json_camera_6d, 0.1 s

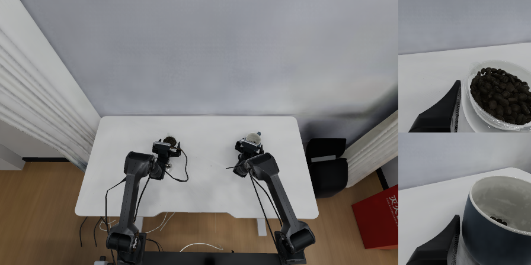R 290 61 1275, 41 -56 72, 91 34 -25, 98. L -160 56 1267, 19 -65 73, 98 15 -12, 98. Camera 1178, -2 -51 -86
{"right": {"position": [0.290, 0.061, 1.275], "rotation": [0.100, -0.754, -0.649, 0.907, 0.338, -0.253], "gripper": 0.098}, "left": {"position": [-0.160, 0.056, 1.267], "rotation": [0.034, -0.744, -0.668, 0.981, 0.153, -0.121], "gripper": 0.098}}

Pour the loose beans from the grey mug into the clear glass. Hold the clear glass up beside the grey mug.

{"right": {"position": [0.290, 0.061, 1.275], "rotation": [0.100, -0.754, -0.649, 0.907, 0.338, -0.253], "gripper": 0.058}, "left": {"position": [-0.160, 0.056, 1.267], "rotation": [0.033, -0.744, -0.668, 0.981, 0.153, -0.121], "gripper": 0.059}}
